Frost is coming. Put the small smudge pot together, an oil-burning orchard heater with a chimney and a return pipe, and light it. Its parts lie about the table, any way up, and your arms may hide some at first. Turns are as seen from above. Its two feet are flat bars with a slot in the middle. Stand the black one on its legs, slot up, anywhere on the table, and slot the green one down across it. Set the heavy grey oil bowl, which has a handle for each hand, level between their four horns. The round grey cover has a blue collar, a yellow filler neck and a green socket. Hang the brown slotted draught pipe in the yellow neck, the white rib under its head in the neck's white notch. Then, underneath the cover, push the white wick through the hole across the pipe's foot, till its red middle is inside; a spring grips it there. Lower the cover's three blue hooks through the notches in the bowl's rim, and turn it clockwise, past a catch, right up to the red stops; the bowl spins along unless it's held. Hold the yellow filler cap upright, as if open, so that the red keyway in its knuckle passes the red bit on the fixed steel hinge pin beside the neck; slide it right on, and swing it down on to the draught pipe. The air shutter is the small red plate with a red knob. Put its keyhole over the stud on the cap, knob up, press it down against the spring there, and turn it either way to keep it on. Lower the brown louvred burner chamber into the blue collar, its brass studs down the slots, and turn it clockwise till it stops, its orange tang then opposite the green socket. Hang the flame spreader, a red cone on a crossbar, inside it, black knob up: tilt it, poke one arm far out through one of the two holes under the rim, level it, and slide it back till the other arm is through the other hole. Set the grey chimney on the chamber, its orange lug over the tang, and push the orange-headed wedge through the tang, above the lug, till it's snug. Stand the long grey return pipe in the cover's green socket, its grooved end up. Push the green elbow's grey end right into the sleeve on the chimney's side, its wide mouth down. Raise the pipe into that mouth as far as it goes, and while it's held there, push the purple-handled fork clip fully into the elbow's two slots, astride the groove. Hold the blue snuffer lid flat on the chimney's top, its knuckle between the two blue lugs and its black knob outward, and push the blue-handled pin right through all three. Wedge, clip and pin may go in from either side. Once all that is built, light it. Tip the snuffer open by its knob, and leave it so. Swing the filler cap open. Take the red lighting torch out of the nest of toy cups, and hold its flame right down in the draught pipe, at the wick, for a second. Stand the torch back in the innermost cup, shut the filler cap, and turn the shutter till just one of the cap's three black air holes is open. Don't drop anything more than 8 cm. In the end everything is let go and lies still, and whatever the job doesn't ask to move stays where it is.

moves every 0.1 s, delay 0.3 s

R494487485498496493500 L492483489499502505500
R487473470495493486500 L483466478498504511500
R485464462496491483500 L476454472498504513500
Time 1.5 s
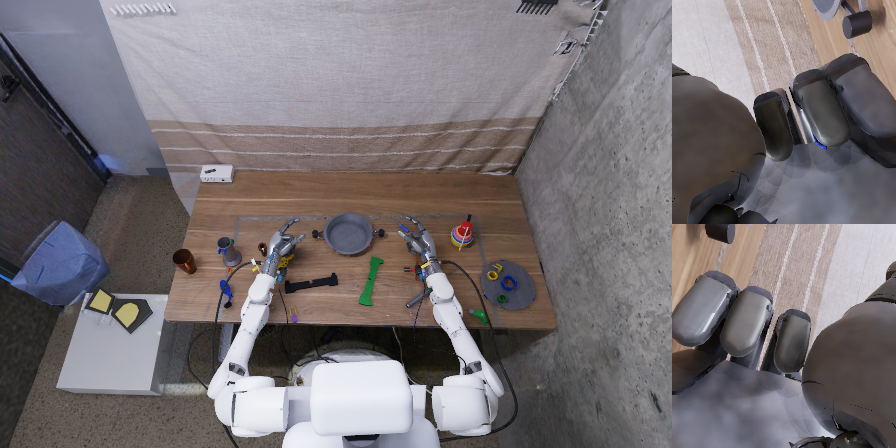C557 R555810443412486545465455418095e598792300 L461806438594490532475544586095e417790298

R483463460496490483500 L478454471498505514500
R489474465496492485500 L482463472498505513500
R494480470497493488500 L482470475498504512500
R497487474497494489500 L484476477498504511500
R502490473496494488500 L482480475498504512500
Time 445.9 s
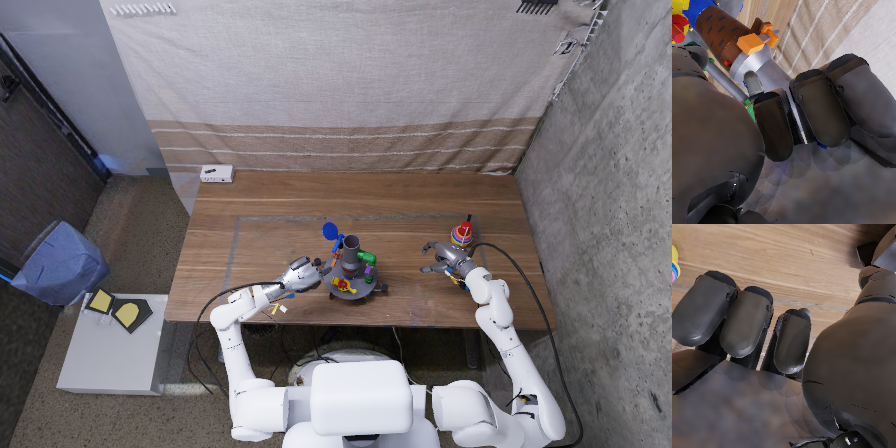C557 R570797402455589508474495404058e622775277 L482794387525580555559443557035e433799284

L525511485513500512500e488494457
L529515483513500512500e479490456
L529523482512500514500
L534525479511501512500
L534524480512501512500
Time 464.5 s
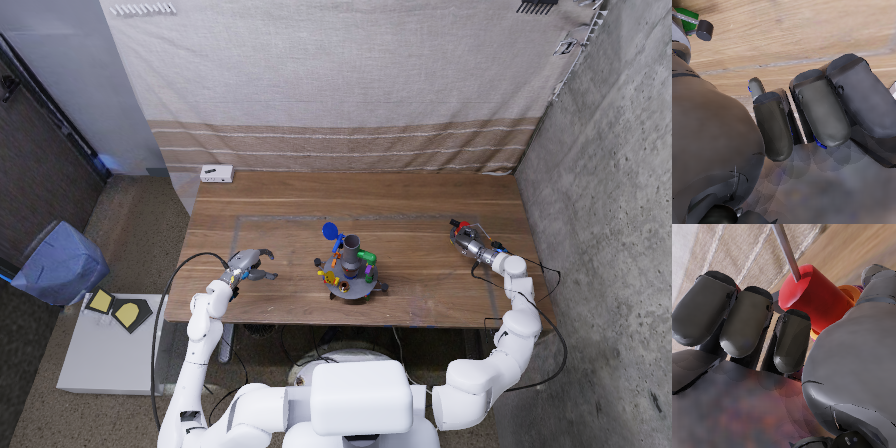C557 R621827453523518596597500477062e616759328 L438797397545589508472505596057e398777266

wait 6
R496497486
R492494472
R475494472498505502500
R458493481497510504500
R460493490498505503500
R461491497499506504500
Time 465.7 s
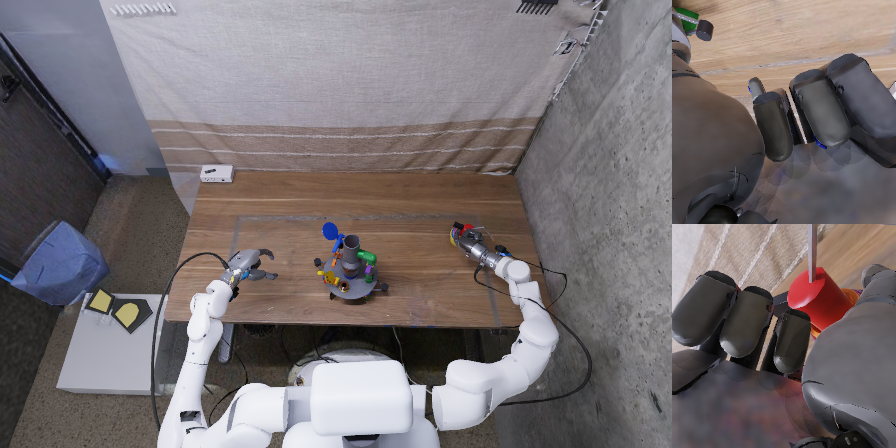C557 R624824447528517594596499472062e624755320 L438797397545589508472505596057e398777266

R468489502498514504500
R470490503499509503500
R467489504500509503500
R472489506499516504500
R461487507498517505500
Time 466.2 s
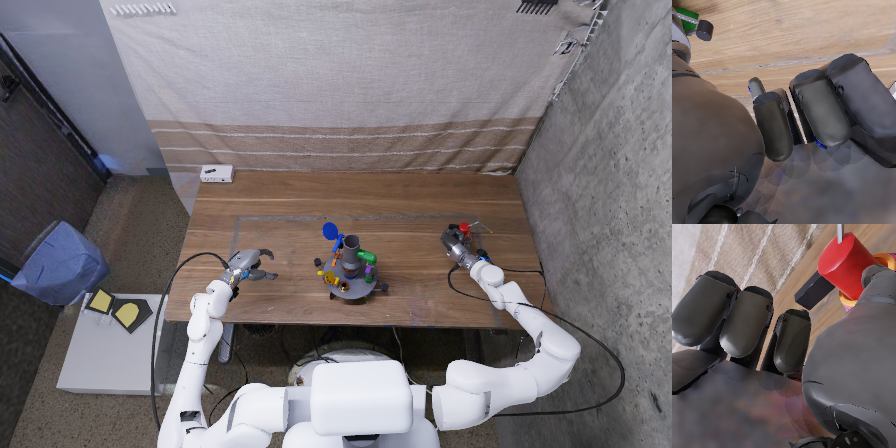C557 R609821444545522586588502453062e631748311 L438797397545589508472505596057e398777266

R463487508499517505500
R471489509499517504500
R476492508499517504500
R482493509499518504500
R485495509499518505500
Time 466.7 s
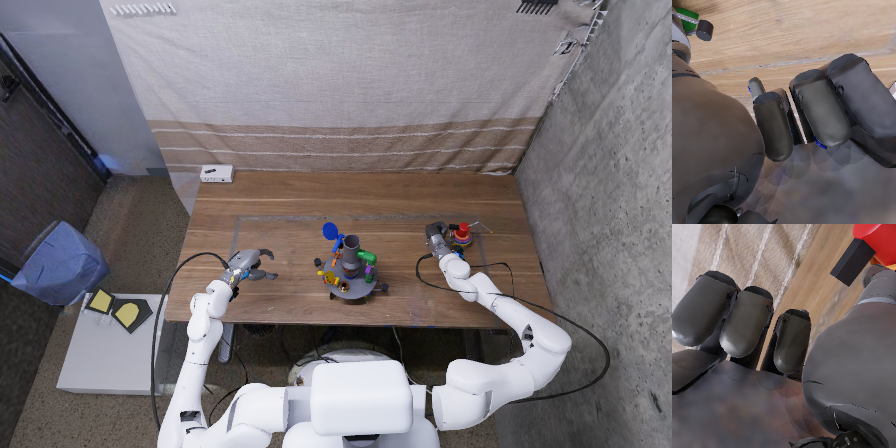C557 R597817446568528567569505428062e627750317 L438797397545589508472505596057e398777266

R491496509499518505500
R495497509499519504500
R500498510499519504500
R503500510499519504500
R509500509499520504500
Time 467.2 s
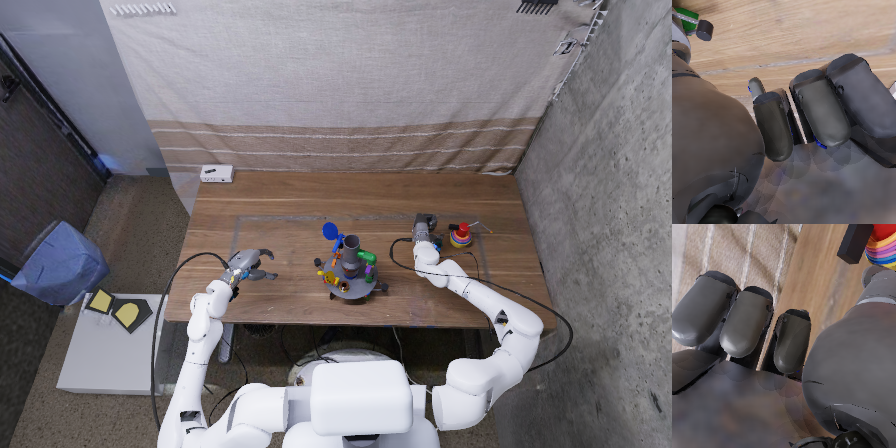C557 R590816449584536540541506409062e615757330 L438797397545589508472505596057e398777266

R511501509499520505500
R516500509499520504500
R520500509498520504500
R522501508498518504500
R522500507499516503500
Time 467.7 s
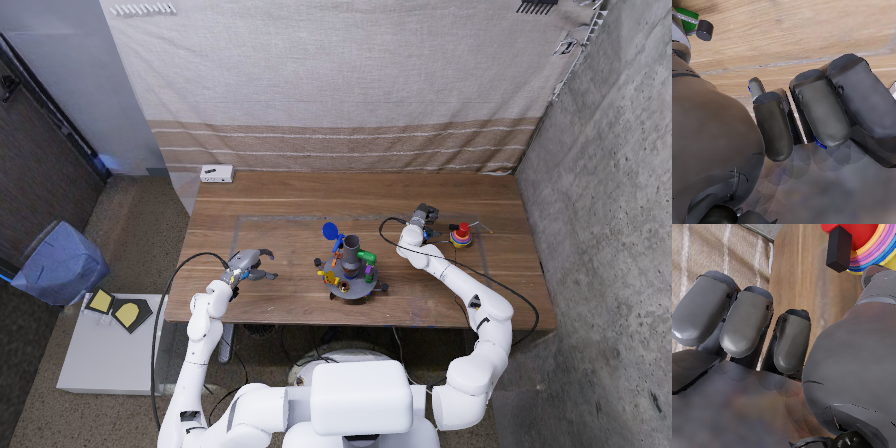C557 R593817452590543508507505400062e600759341 L438797397545589508472505596057e398777266

R519500504499514502500
R510500502500508501500
R508500502500506501500
R507501503500506502500
R507499504500506502500
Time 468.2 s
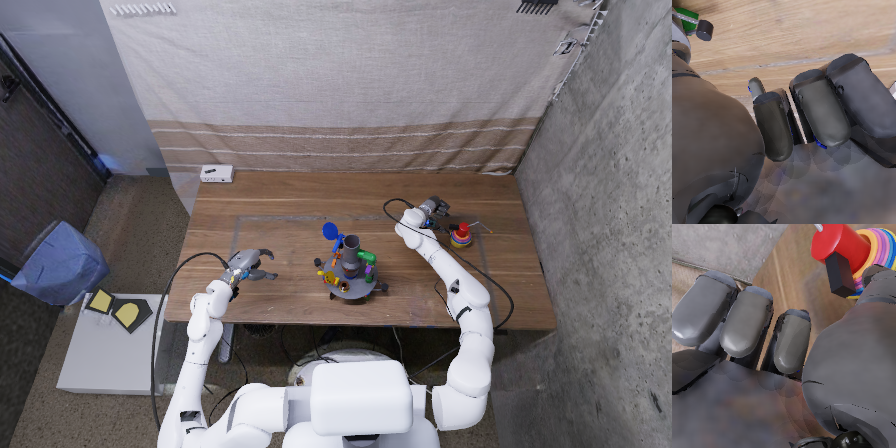C557 R602818456586547483480501402062e585756350 L438797397545589508472505596057e398777266

R508499503500506502500
R507500502500506501500
R507500502500506501500
R506500502500505501500
R505499500500503501500
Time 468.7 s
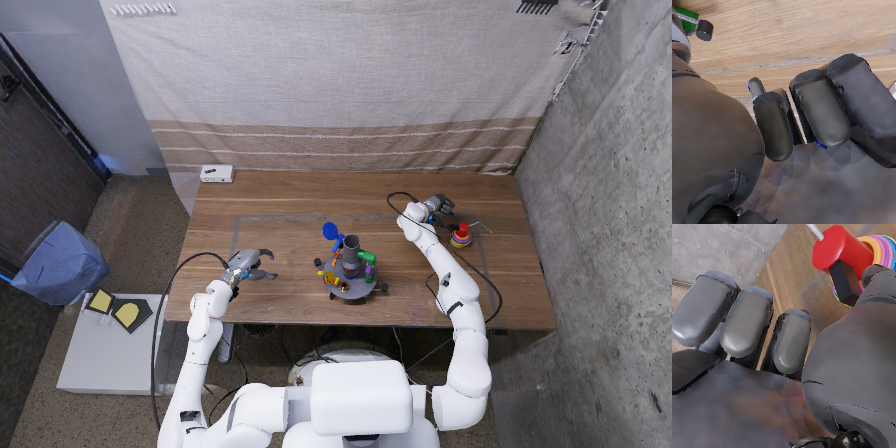C557 R606818457583549474470500405062e578753353 L438797397545589508472505596057e398777266

R503499499
Re497497501
hold
R501498501
hold
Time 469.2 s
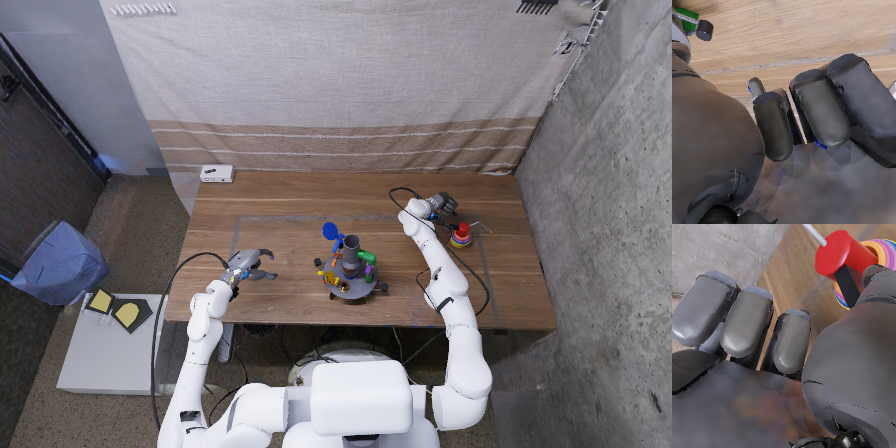C557 R608818457581550469465499406062e570749356 L438797397545589508472505596057e398777266

Re495499501
Re494499501
Re494499501
Re494498501
Re494499501
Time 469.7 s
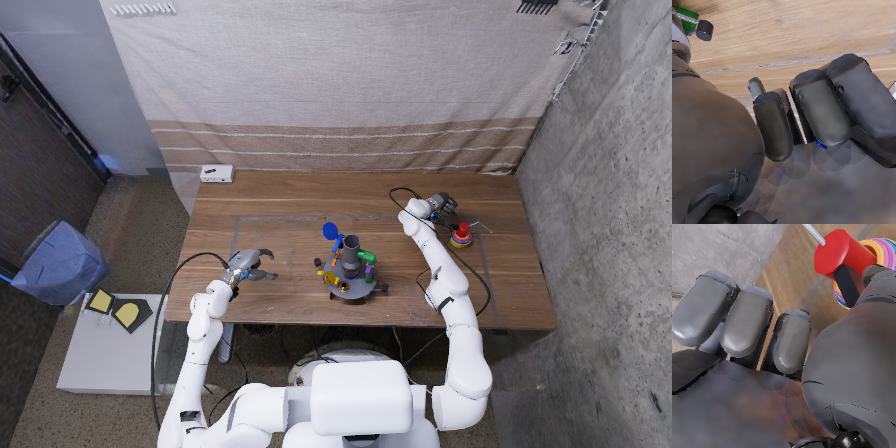C557 R608818457581550470465499406062e570749356 L438797397545589508472505596057e398777266

Re494499501
Re494498501
R499502500e494499501
Re494499501
hold
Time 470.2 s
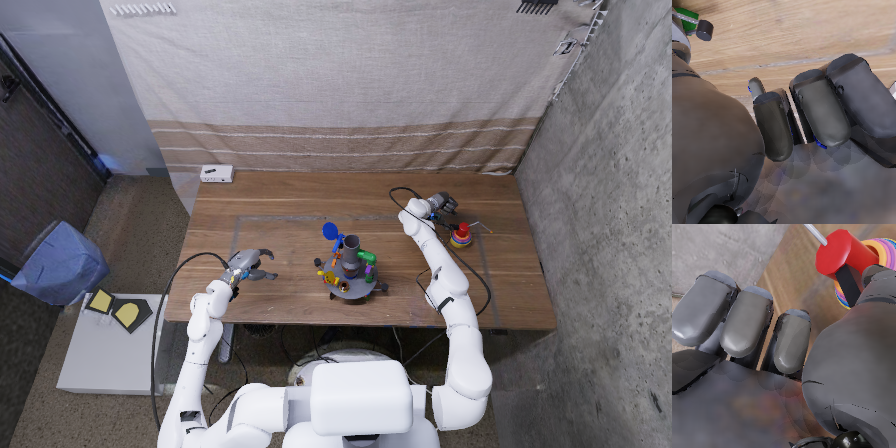C557 R608818457581551470465500406062e570749356 L438797397545589508472505596057e398777266

hold
hold
R498501496500493500500
R497500492500486500500
R496500490501483499500e569520471
R490500492501483500500
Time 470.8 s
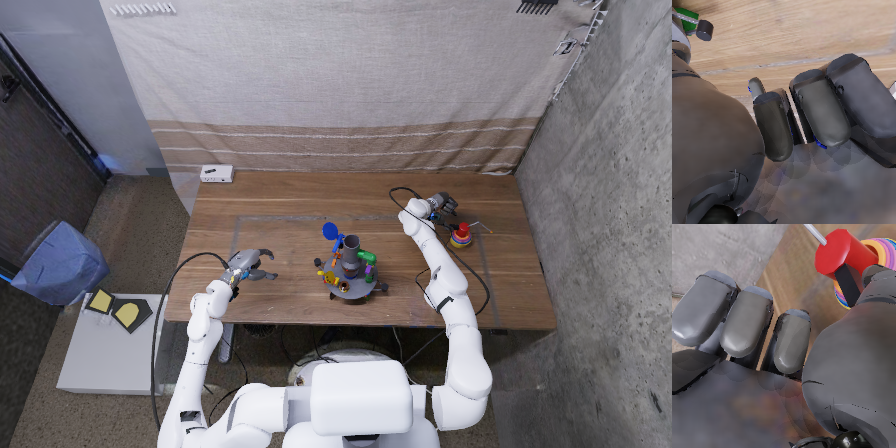C557 R608818457581550470466500406062e572750355 L438797397545589508472505596057e398777266

R489501495500487500500
R495500494500489500500
R496500494501488500500
R498500493501489500500
R498500496500494500500
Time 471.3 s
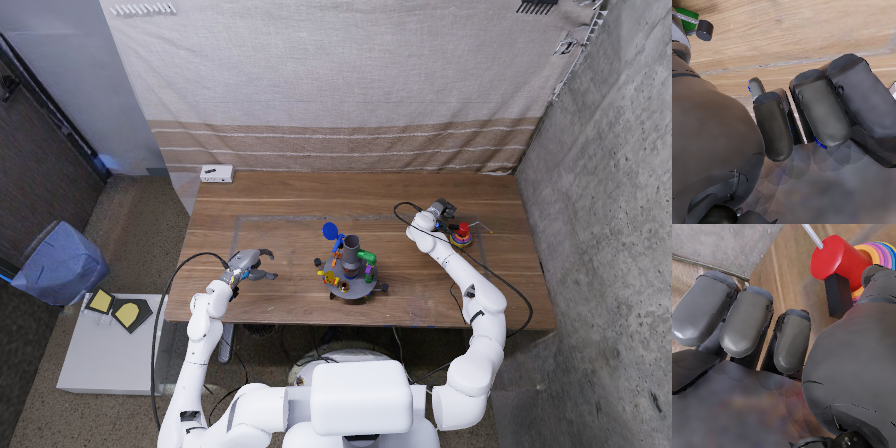C557 R607818453586550490489500401062e597756345 L438797397545589508472505596057e398777266

hold
hold
hold
hold
R511505501500500500496
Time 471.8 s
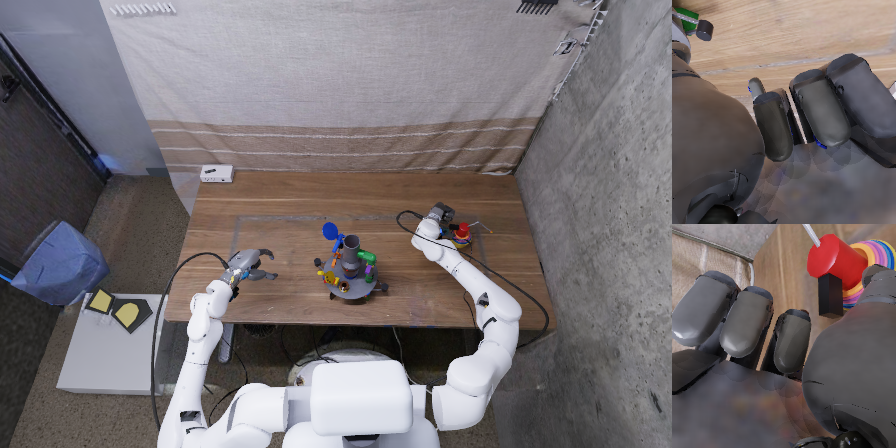C557 R606818451587550500500500400062e605756340 L438797397545589508472505596057e398777266

R522511501
R530514499
R528514498499500499500
R520510499
R516509498
R509505499500500500460
R505502498500501500460
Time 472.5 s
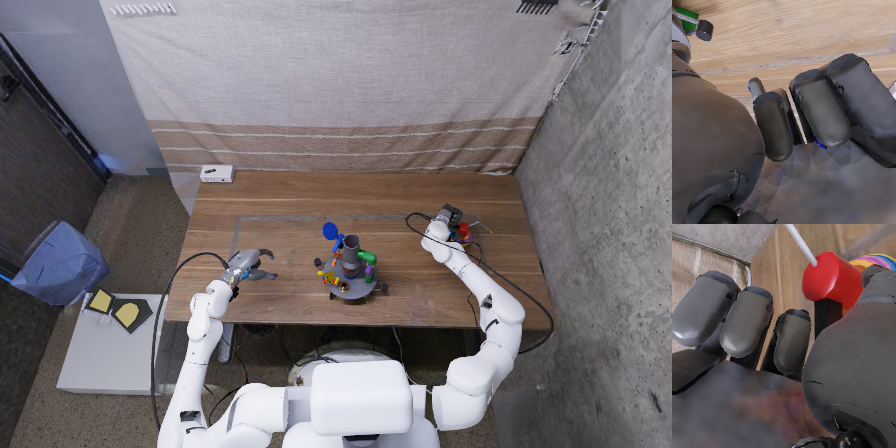C557 R615823452587550501501500400061e607757338 L438797397545589508472505596057e398777266

R502500499500501500465
R501500500500500500465
R501500500500500500465
R501492500
R501484500
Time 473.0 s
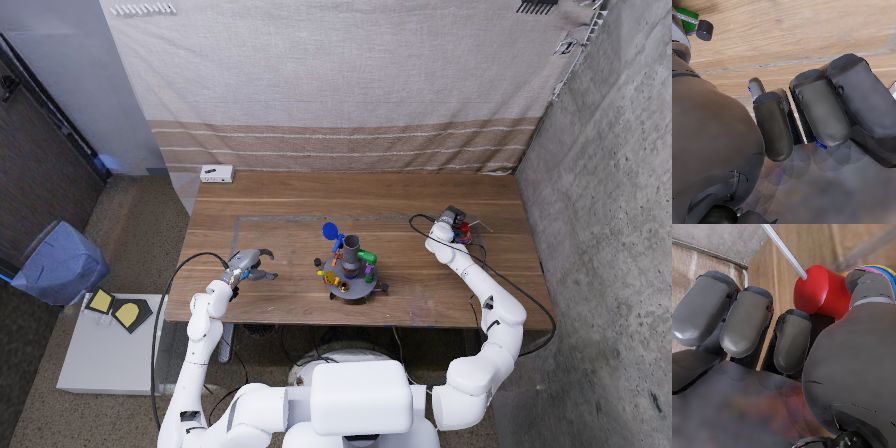C557 R618825452587550501501500400039e608757337 L438797397545589508472505596057e398777266

R501477501
R500474503
R500475503
R499475502
R500484502
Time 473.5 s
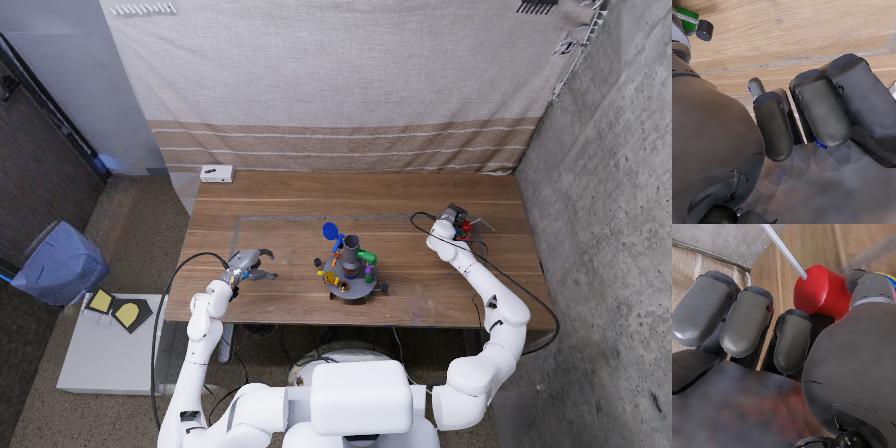C557 R619820451587550501501499400039e610755337 L438797397545589508472505596057e398777266

R500492502
R500498501
hold
hold
hold
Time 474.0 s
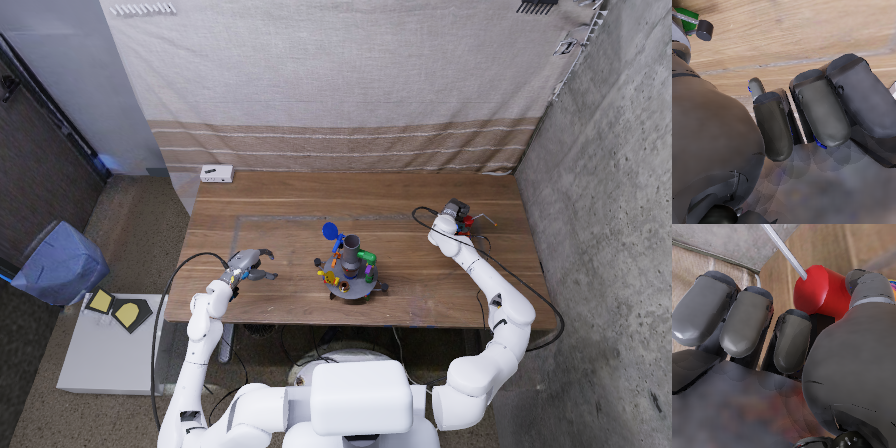C557 R618813452587550501501500400039e612752336 L438797397545589508472505596057e398777266

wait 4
R491498488500498501490
R482497476499496503490
R476499471499495504490
R482500482500496503490
R482499482499496503490
R480498475499496504490
R477497471499495504490
R483499481499496503490
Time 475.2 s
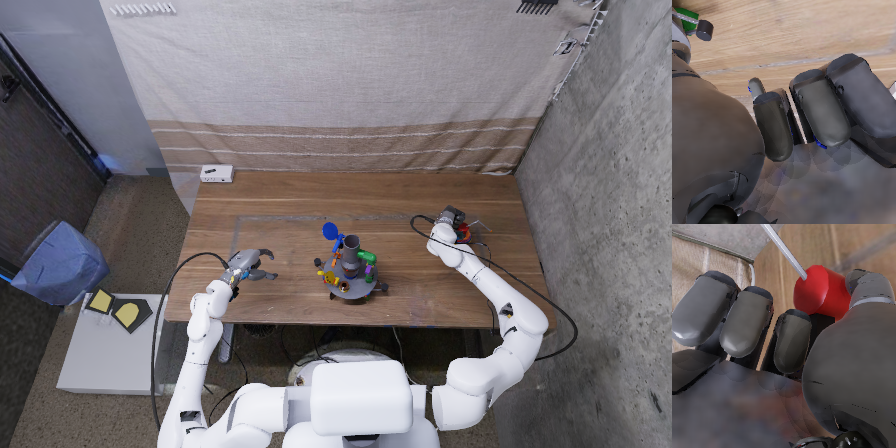C557 R611811442584554505507499400039e618751330 L438797397545589508472505596057e398777266

R483499481499496503490
R481498475499496504490
R477498470499495504490
R483499480499496502490
R483499480499496503490
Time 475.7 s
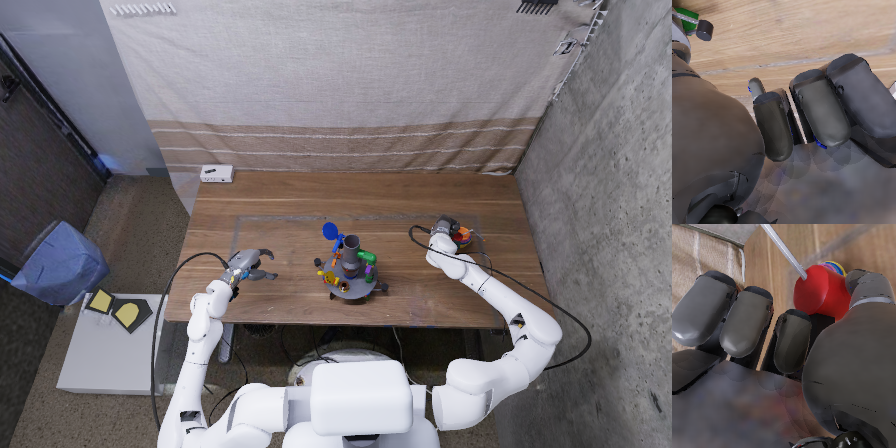C557 R603810430580559509514497401039e624749323 L438797397545589508472505596057e398777266

R480499475499496504490
R476498471499495504490
R483499481499496503490
R483499481499496503490
R478498477498496504490
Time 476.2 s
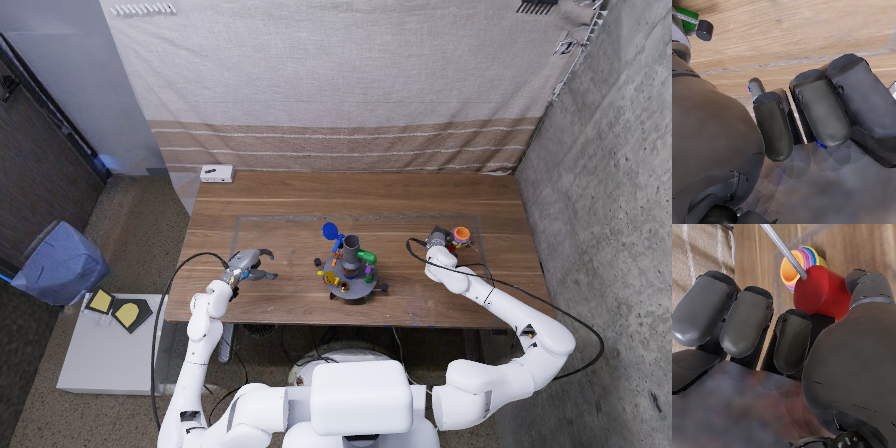C557 R594809418576564514521497402039e629747316 L438797397545589508472505596057e398777266

R472498472498494505490
R482498482499496503490
R482499483499496503490
R477498479499495505490
R471498475498494506490
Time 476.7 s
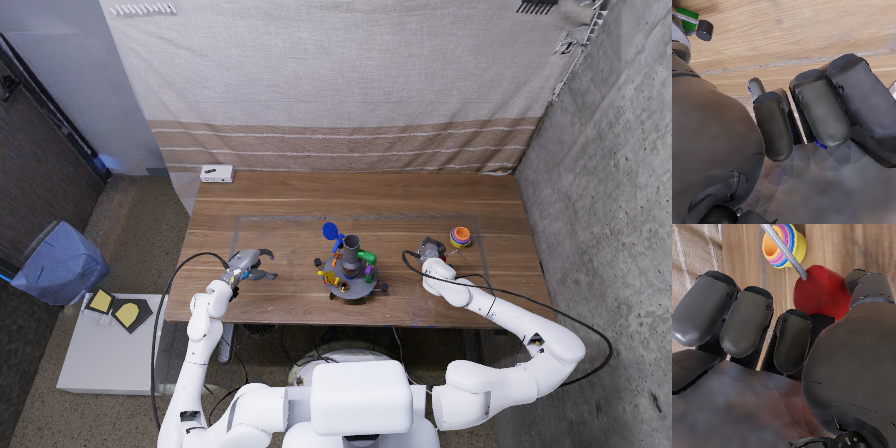C557 R584808407570569518529496404039e632744311 L438797397545589508472505596057e398777266

R481498483499496503490
R481498484499496503490
R476498480498495505490
R470497476498493506490
R481498484499495503490
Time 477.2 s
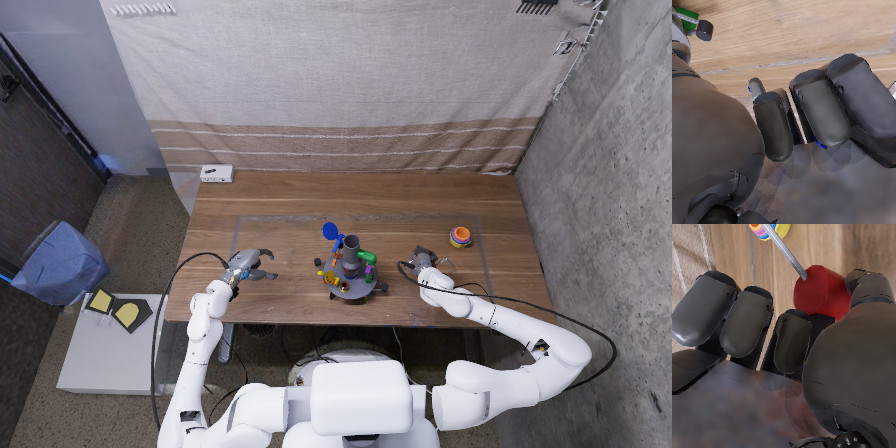C557 R574807398564574522536496407039e633742308 L438797397545589508472505596057e398777266

R481498485499496503490
R475498481498495505490
R468498477498493506490
R480499485499495504490
R479499487498495504490
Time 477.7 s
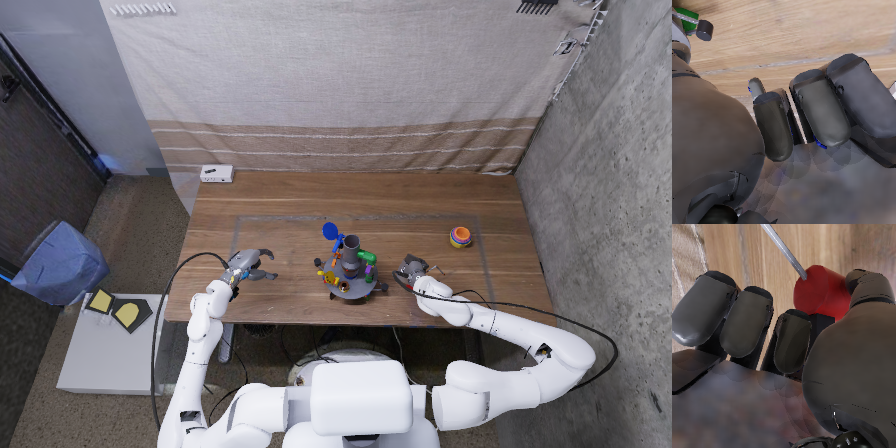C557 R562805389556579525545496411039e634740307 L438797397545589508472505596057e398777266

R473498485497495505490
R465496483498493507490
R477498488499495504490
R477498490499495504490e496512503
R469498489498493506490e495515505
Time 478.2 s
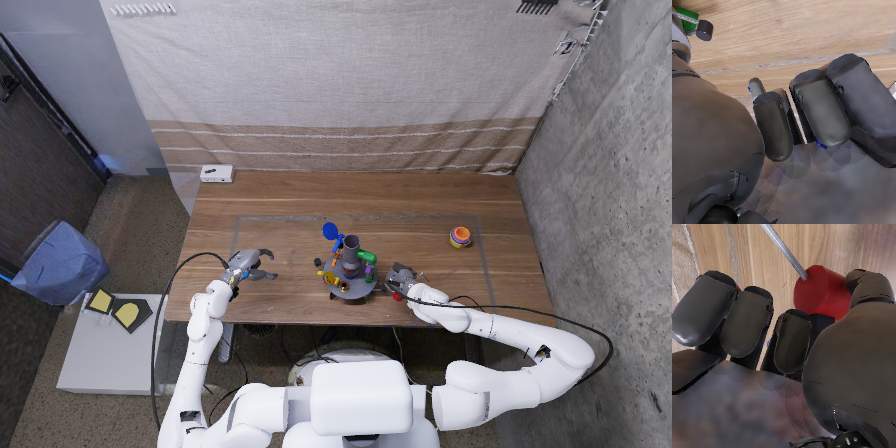C557 R550804381547584527553498415039e633741307 L438797397545589508472505596057e398777266

R464496489498492507490
R478497494499495504490
R477497495498495504490
R469496494498494506490
R463496493498492507490
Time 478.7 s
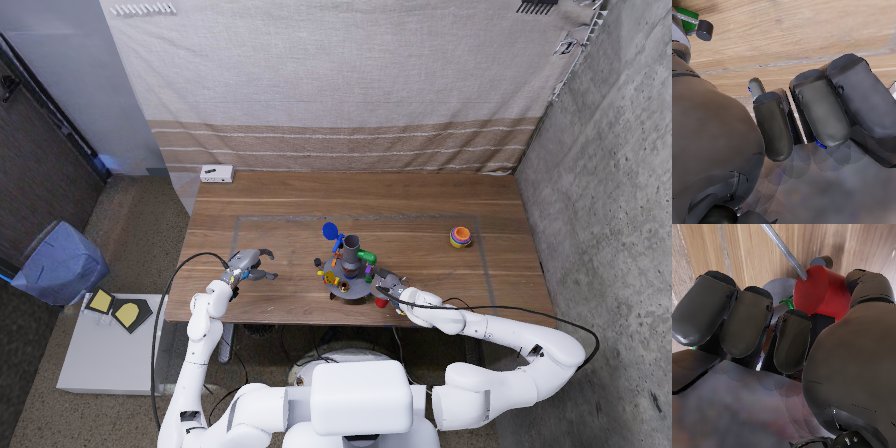C557 R536802375536589529562501422039e631746310 L438797397545589508472505596057e398777266

R477499495498495505490
R477498499498495505490
R469497500498493506490e487518513
R463496500498492507490e483520516
R478498501499496504490
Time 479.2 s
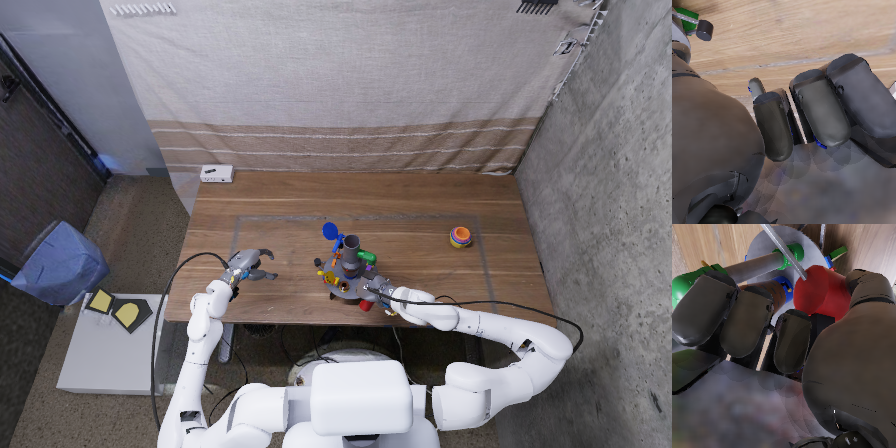C557 R523801373525592529570504428039e627752315 L438797397545589508472505596057e398777266

R478498503499496504490
R469497504498493506490
R465497505497492506490
R478499505498495504490
R482499504499496503490
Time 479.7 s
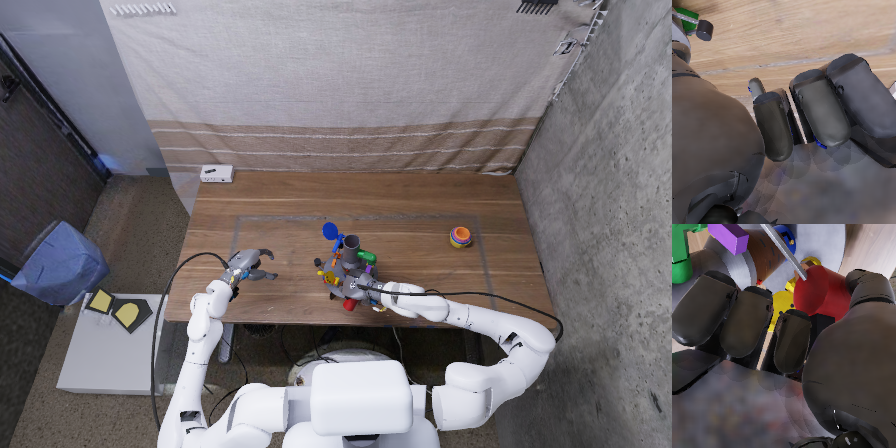C557 R508799373513595529577509436039e621758321 L438797397545589508472505596057e398777266

R482499503499496503490
R481498502498496504490
R486500502498497503490
R489500501499498502490
R490500500
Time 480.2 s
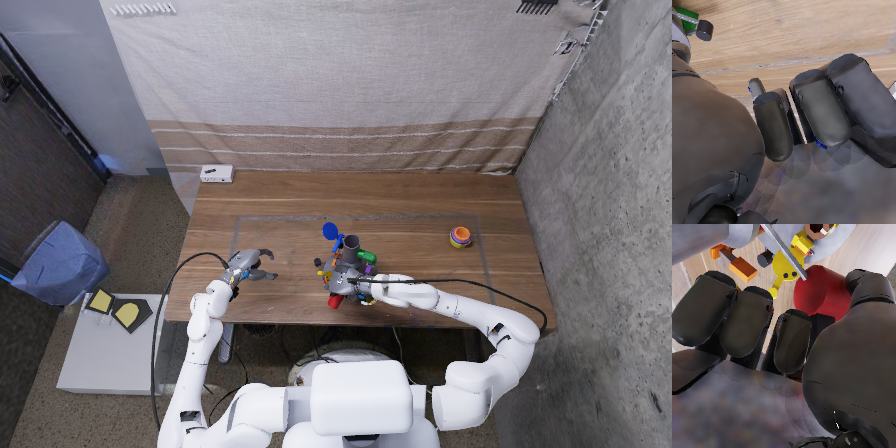C557 R496798375503596527581513443039e615761327 L438797397545589508472505596057e398777266

R491499500499498502490
R492500500499498502490
R492500501499498501490
R491499500499498501490
R494499500
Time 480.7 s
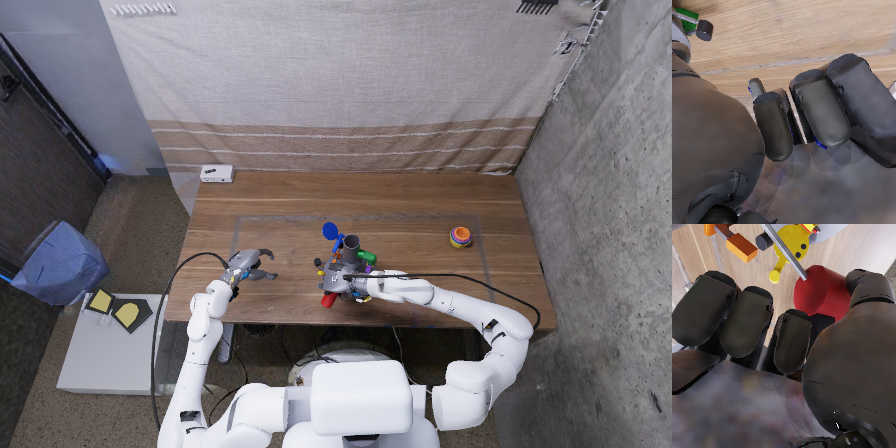C557 R492797376499597526583515446039e612762330 L438797397545589508472505596057e398777266

R497501499
R498501498
R498500498
R498500498
R499500498
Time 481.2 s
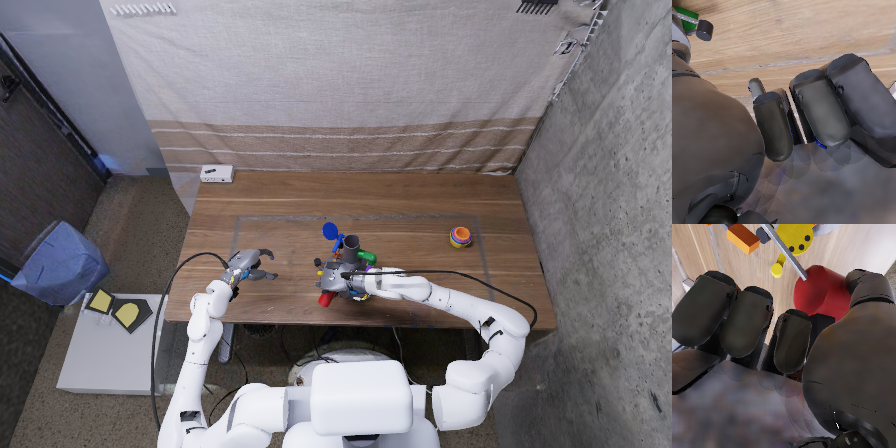C557 R489797376498597525583516447039e610763331 L438797397545589508472505596057e398777266

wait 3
R499506499
R499511499
R500514499
R500514499
R501513500
R501513500
R501511500
R502507500
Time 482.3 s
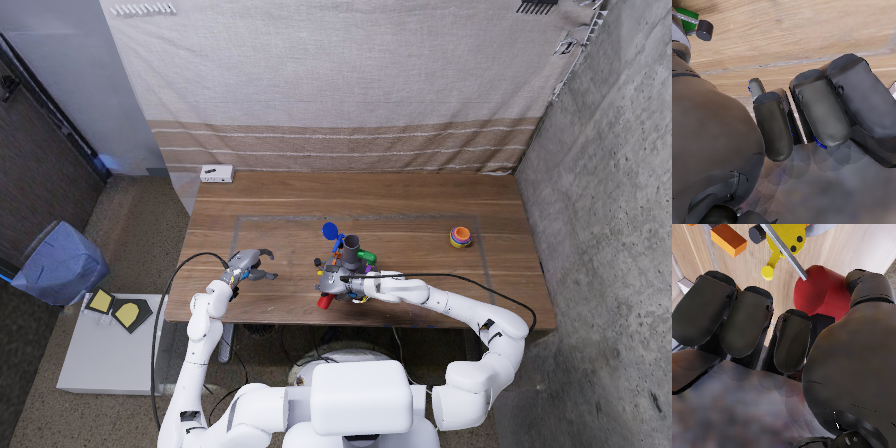C557 R489801376497597525584516447039e610764330 L438797397545589508472505596057e398777266

R502506500
R502507501
R502509501
R501510501
R501507501
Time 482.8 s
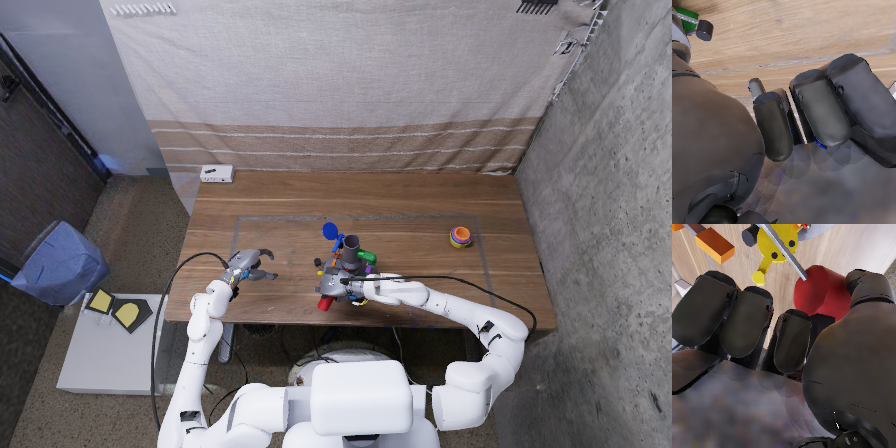C557 R489805376497597525584516448039e610766329 L438797397545589508472505596057e398777266

R501503500
hold
hold
R501506500
R501510500
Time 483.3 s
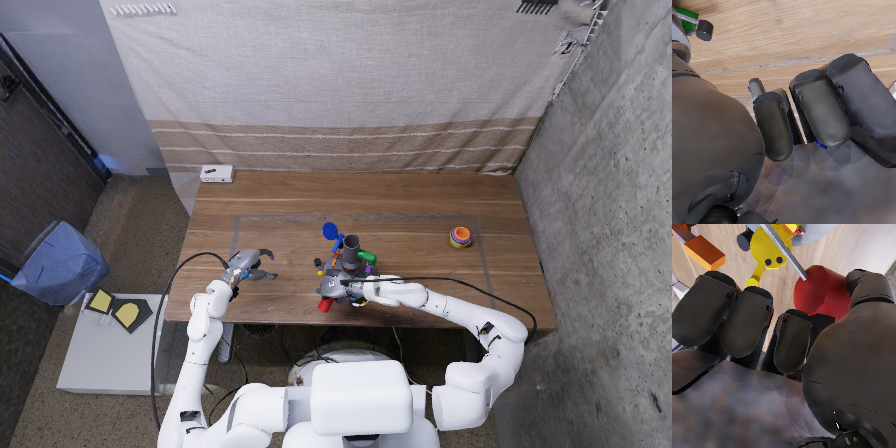C557 R489808376497597525584516447039e610767328 L438797397545589508472505596057e398777266

R501512500
R501508500
R501507500
R501507500
R501509500
R501507500
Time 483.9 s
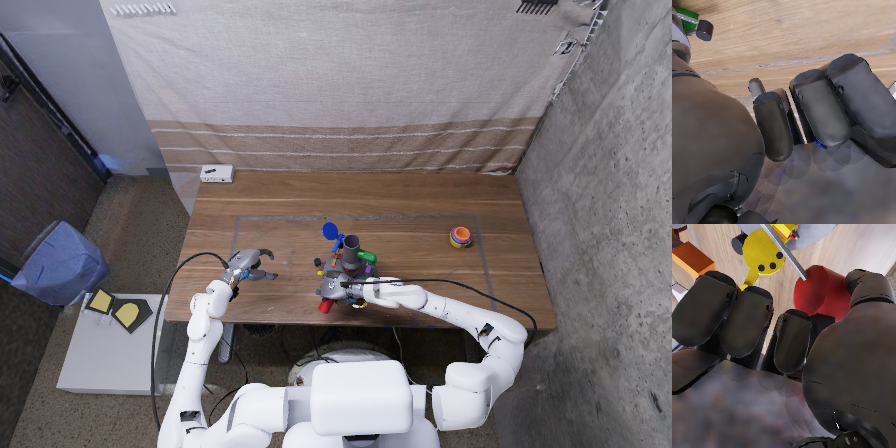C557 R489811376497597525583516447039e610768327 L438797397545589508472505596057e398777266

R501506500
R501505501
R501504501
R500502500
hold
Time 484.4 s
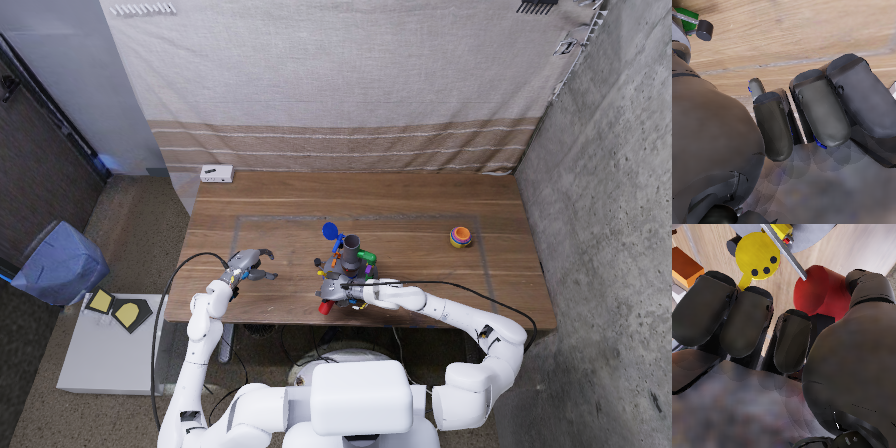C557 R489814376497597525584516447039e610768326 L438797397545589508472505596057e398777266

hold
hold
hold
hold
hold
hold
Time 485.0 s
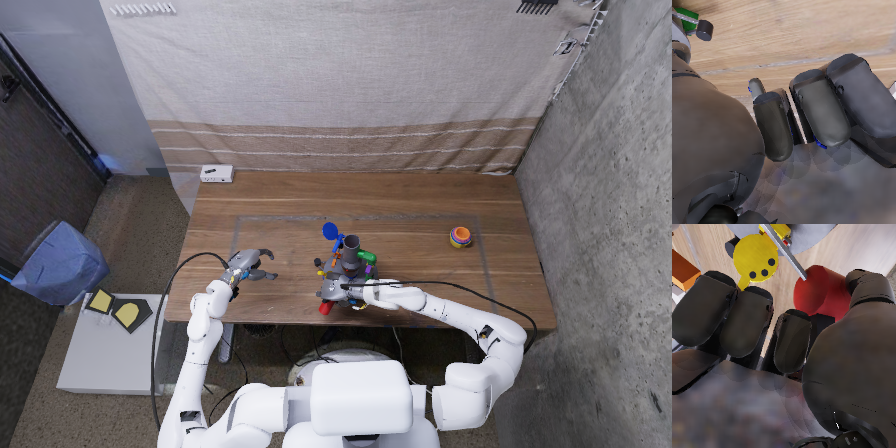C557 R489815376497597525584516447039e610769326 L438797397545589508472505596058e398777266

hold
hold
hold
hold
hold
